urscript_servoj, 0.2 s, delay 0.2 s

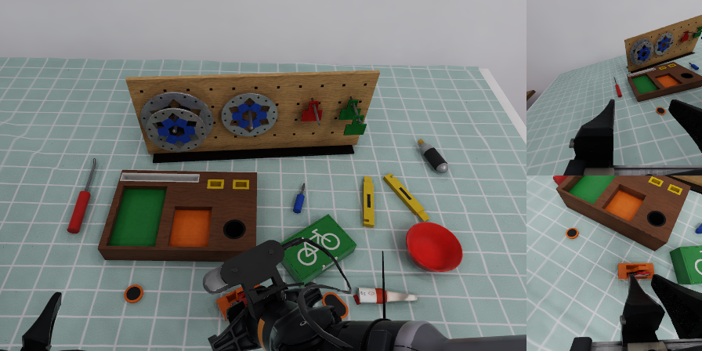R joints 69 102 -51 -63 25 93, 218 35 41, 51 30 -81, 50 -87 0, 31. L joints -13 6 -3 20 20 -7, 181 295 152, 94 -2 -34, -11 -96 -24, 88. Camera 34 32 551, 63 -2 -78, 0 -100 3
servoj([1.2043, 1.7817, -0.8821, -1.1012, 0.4319, 1.6282]) # right
rq_move(176) # right
servoj([-0.2225, 0.1002, -0.0521, 0.3446, 0.3571, -0.1286]) # left
rq_move(31) # left

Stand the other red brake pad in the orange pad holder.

servoj([1.2193, 1.7310, -0.8722, -1.0211, 0.4709, 1.5554]) # right
rq_move(177) # right
servoj([-0.4157, 0.4432, -0.2487, 0.1837, 0.4482, -0.2307]) # left
rq_move(30) # left
